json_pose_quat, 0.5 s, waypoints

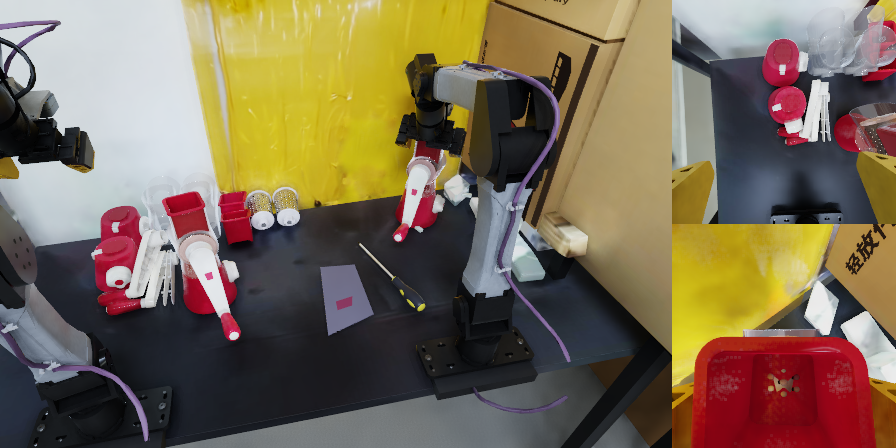R 432 -370 190, 46 -32 -83, -56 -83 1, 92. L 278 358 312, 45 1 -89, 0 -100 -1, 93. Camera -371 20 665, 76 -16 -63, -20 -98 1
{"right": {"position": [0.432, -0.370, 0.190], "rotation": [0.090, 0.914, -0.280, 0.278], "gripper": 0.092}, "left": {"position": [0.278, 0.358, 0.312], "rotation": [0.004, -0.973, -0.001, -0.232], "gripper": 0.093}}

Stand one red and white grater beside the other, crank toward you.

{"right": {"position": [0.432, -0.369, 0.190], "rotation": [0.089, 0.916, -0.278, 0.275], "gripper": 0.021}}
